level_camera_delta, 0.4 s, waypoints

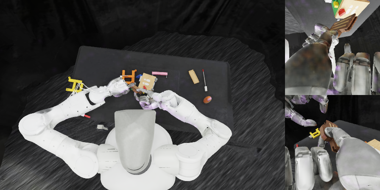R -47 1051 350, -79 -22 57, 59 -53 61, 9, tips -39 -87 194, -40 -102 194, -24 -78 98, -3 -82 92, 18 -87 80. L -83 1017 364, 45 82 36, 60 -57 56, 32, tips -46 73 197, -45 112 197, -25 75 101, -5 78 96, 15 80 86. Camera 1288, -1 96 30, 100 1 0

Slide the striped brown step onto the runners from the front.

R497500500500499500491t500500500r500500500 L500500500500500500502t500501500i500500500l500500500
